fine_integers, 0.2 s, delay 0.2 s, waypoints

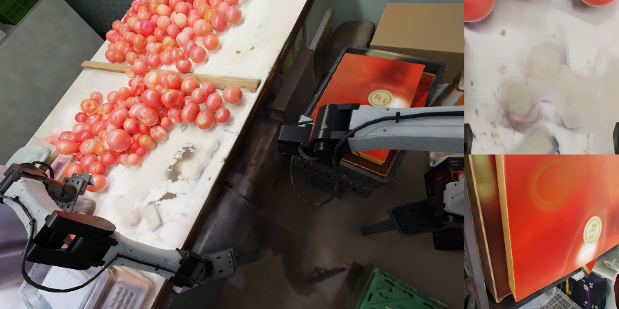R 238 -163 169, 48 -38 -79, 54 -58 61, 97. L 301 681 185, 10 28 -96, 94 -34 0, 98. Camera -7 7 728, 45 19 -87, -20 -93 -31
23794,-16268,16900,23409,9664,4156,9730,30103,68102,18509,-24080,-16982,-3610,9813

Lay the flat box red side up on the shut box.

done
